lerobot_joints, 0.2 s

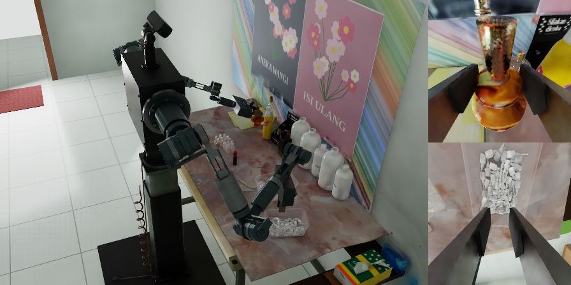R joints -71 60 72 -108 37 115 43, 448 -348 125, -1 -1 -100, -27 -96 1, 22. L joints -104 -55 136 -96 -156 -37 110, 694 369 121, 90 -9 -43, -9 -100 0, 48. Torso joints 116. Base. Camera -257 -1432 1303, 30 77 -56, 93 -36 0
{"right_j1.pos": -70.5, "right_j2.pos": 60.1, "right_j3.pos": 71.8, "right_j4.pos": -108.0, "right_j5.pos": 37.2, "right_j6.pos": 115.3, "right_j7.pos": 42.5, "right_grip.pos": 28, "left_j1.pos": -104.0, "left_j2.pos": -54.6, "left_j3.pos": 136.2, "left_j4.pos": -95.6, "left_j5.pos": -155.5, "left_j6.pos": -37.1, "left_j7.pos": 109.6, "left_grip.pos": 60, "t1.pos": 115.8, "forward.pos": 0.0, "left.pos": 0.0, "turn_left.pos": 0.0}

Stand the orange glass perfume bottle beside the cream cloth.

{"right_j1.pos": -70.5, "right_j2.pos": 60.1, "right_j3.pos": 71.8, "right_j4.pos": -108.0, "right_j5.pos": 37.2, "right_j6.pos": 115.3, "right_j7.pos": 42.5, "right_grip.pos": 28, "left_j1.pos": -104.3, "left_j2.pos": -53.8, "left_j3.pos": 136.6, "left_j4.pos": -96.7, "left_j5.pos": -156.4, "left_j6.pos": -37.7, "left_j7.pos": 110.0, "left_grip.pos": 52, "t1.pos": 115.8, "forward.pos": 0.0, "left.pos": 0.0, "turn_left.pos": 0.0}
